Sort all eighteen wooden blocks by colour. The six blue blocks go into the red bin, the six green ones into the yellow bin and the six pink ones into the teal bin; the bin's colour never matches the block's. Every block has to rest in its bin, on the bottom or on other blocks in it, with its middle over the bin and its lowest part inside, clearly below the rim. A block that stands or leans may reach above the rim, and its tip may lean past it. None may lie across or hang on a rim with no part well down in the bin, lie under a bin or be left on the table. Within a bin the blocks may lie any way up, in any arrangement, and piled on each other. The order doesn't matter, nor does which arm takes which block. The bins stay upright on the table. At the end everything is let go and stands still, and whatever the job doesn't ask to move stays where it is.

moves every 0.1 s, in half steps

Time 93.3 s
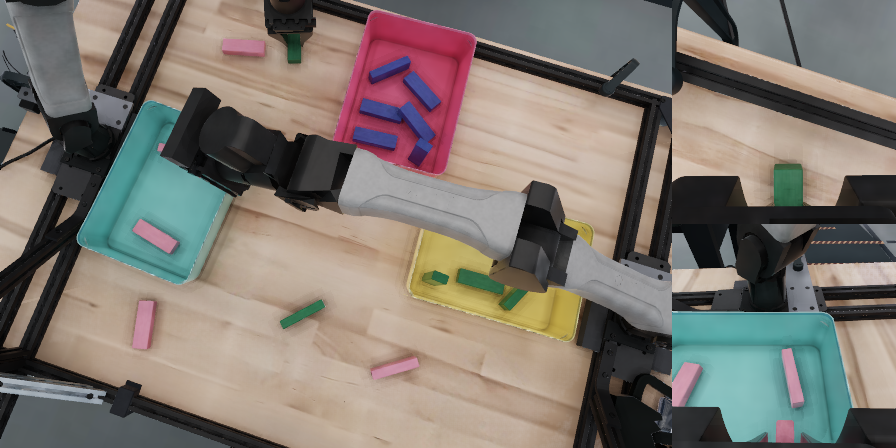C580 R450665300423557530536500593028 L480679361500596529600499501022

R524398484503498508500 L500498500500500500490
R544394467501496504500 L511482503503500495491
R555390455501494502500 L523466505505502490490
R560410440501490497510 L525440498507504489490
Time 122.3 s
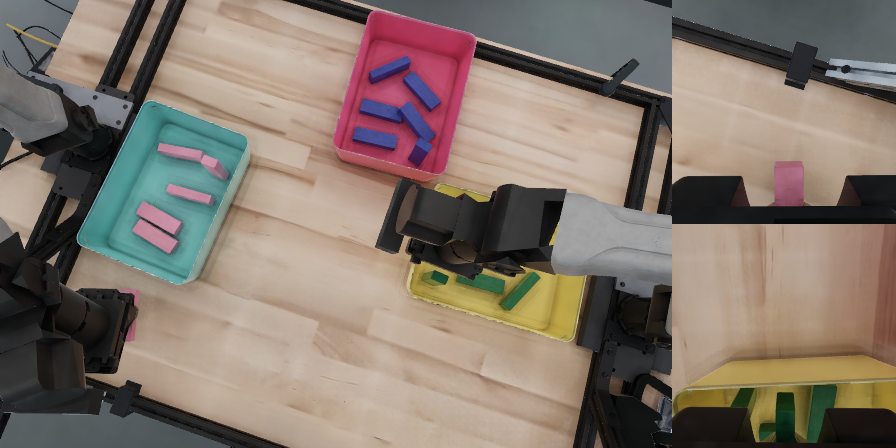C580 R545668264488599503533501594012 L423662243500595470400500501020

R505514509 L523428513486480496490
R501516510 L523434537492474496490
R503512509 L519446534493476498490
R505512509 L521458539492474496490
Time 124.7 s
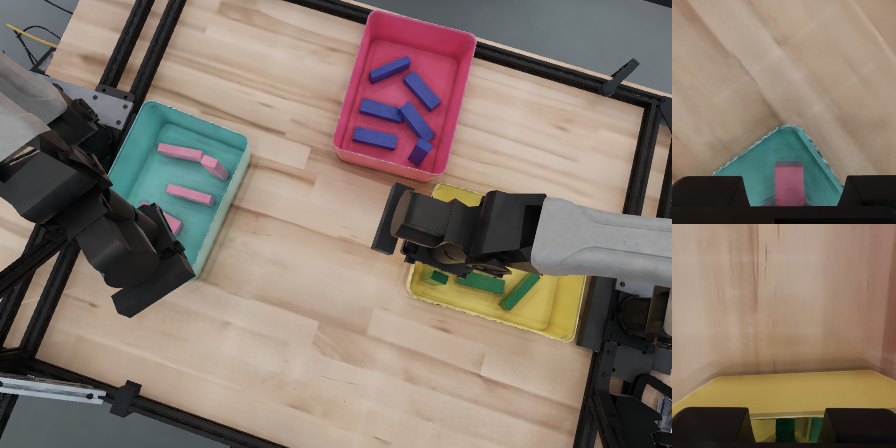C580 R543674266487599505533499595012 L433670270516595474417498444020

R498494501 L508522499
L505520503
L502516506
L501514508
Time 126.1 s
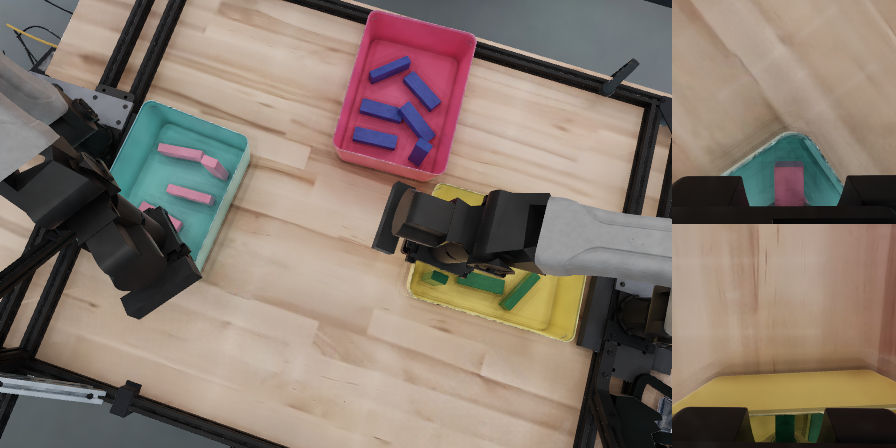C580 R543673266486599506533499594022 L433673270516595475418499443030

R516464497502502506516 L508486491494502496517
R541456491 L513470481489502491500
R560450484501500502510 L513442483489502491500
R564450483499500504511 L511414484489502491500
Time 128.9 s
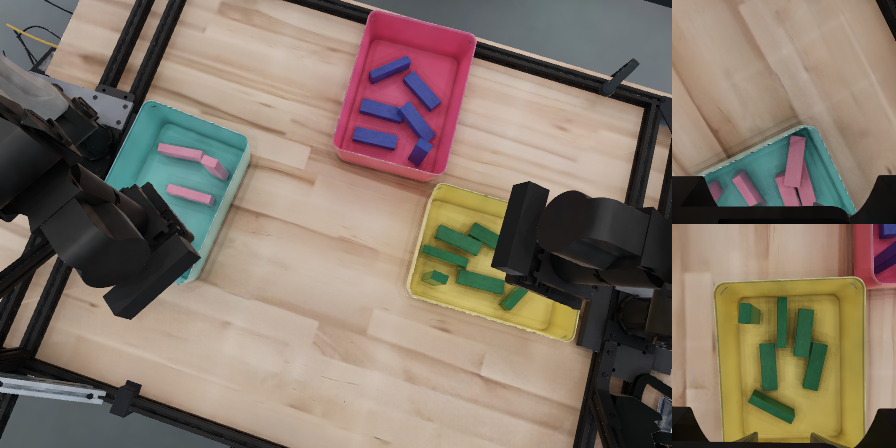C580 R567647259474596508531500595044 L438646271518596479427499431044

hold
hold
hold
hold
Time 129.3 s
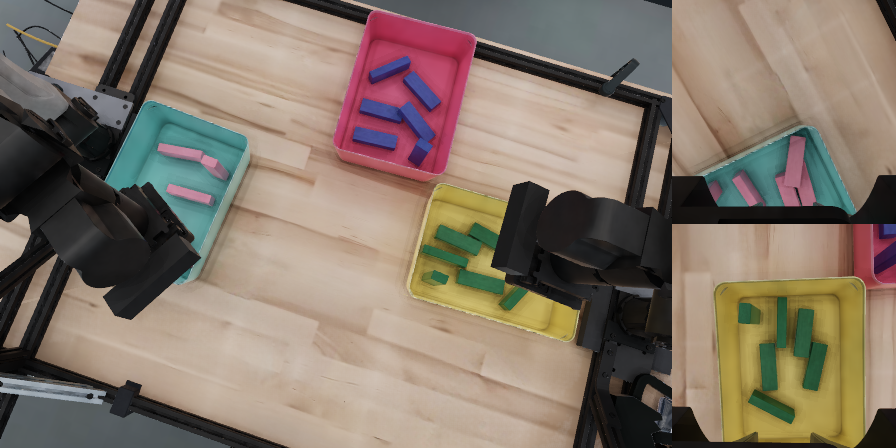C580 R567647259474596508531500595044 L438646271518596479427499431044

hold
hold
hold
hold
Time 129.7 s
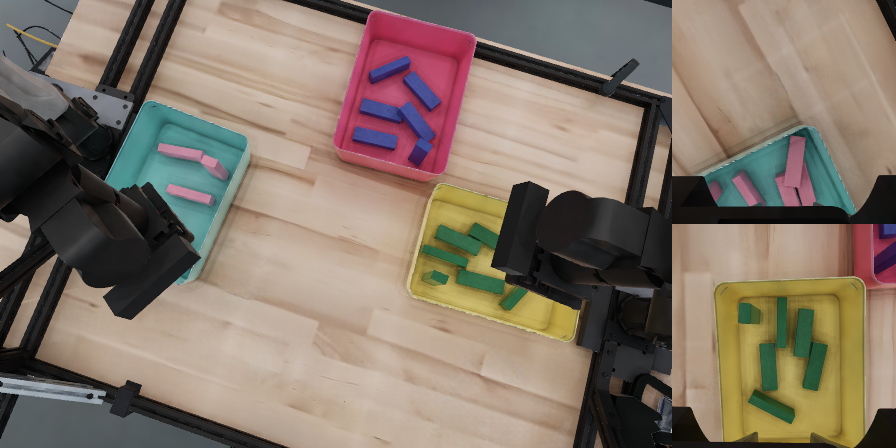C580 R567647259474596508531500595044 L438646271518596479427499431044

done
